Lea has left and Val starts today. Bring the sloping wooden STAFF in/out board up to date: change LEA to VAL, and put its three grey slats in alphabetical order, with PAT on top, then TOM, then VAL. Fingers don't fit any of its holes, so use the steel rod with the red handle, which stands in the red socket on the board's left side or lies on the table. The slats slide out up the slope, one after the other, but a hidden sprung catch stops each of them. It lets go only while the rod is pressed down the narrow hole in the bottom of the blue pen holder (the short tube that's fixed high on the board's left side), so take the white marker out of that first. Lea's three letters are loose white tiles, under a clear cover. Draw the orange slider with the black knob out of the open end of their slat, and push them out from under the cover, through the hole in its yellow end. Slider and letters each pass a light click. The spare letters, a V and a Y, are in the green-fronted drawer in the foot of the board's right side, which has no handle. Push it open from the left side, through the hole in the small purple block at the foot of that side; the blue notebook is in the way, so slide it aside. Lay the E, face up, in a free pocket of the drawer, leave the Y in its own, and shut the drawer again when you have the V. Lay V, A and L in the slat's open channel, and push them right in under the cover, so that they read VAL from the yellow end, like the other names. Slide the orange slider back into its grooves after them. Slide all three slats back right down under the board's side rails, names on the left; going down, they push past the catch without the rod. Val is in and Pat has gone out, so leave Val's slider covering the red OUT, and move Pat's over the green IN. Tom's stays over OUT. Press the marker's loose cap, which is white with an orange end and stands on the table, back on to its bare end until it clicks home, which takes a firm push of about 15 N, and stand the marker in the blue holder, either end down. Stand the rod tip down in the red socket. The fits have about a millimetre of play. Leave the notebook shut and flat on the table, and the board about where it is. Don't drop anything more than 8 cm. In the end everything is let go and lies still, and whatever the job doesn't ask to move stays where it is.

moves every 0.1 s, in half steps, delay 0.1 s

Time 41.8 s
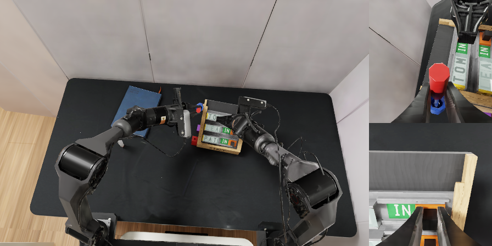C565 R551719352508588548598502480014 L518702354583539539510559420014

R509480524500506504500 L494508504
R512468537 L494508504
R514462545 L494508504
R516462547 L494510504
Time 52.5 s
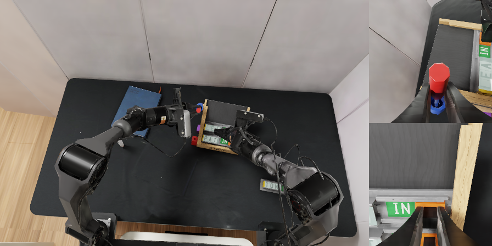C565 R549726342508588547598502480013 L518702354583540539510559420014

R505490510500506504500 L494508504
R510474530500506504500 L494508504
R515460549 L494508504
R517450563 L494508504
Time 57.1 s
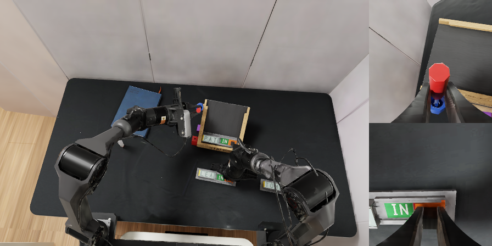C565 R544744302495599489597502475013 L518702354583540539510559420014

R497506490 L494508504
R498504494 L494508504
R500502498 L494508504
L494508504
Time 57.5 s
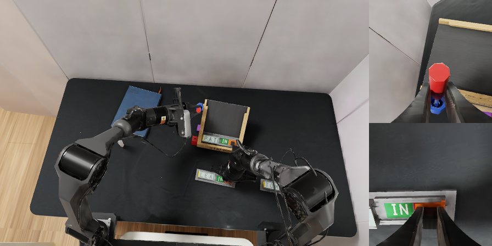C565 R544745301495599489597502475013 L518702354583540539510559420014

L494508504
L494508504
R500502498500500500514 L494508504
R500502500500500500512 L494508504
R500500500500500500509 L494508504
L494508504
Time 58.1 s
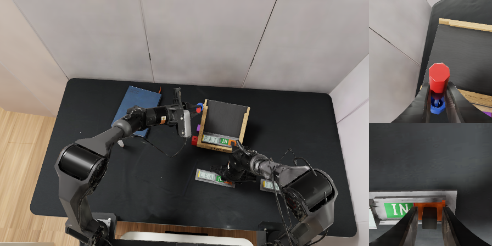C565 R544745300495599489597502475024 L518702354583540539510559420014

L494508504
L494508504
R502472508504500500514 L494508504
R505442514508500498514 L494508504
R505430550528500493507 L494508504
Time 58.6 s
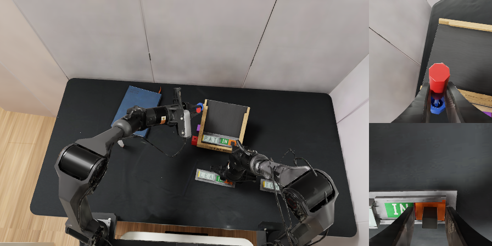C565 R543743301495599490597503475037 L518702354583540539510559420014

R506428580547500488500 L494508504
R509432602561498485500 L494508504
R510430612567498485500 L494508504
R506432610565496489500 L494508504
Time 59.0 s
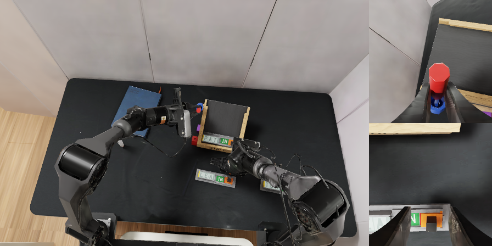C565 R546732315505598520597500478038 L518702354583540539509559420014

R503436604560496493500 L494508504
R502450582548496496500 L494508504
R501462564536498496500 L494508504
R500474540522498499500 L494508504
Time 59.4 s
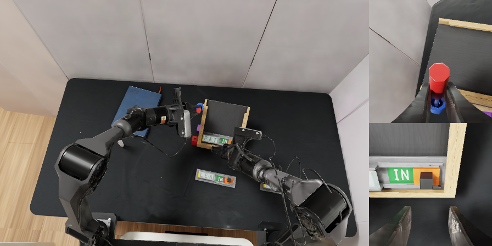C565 R546727327508590542598501479038 L518702354583540539509559420014

R499482522512498499500 L494508504
R499488512506500500500 L494508504
R498490508 L494508504
R498490508 L494508504
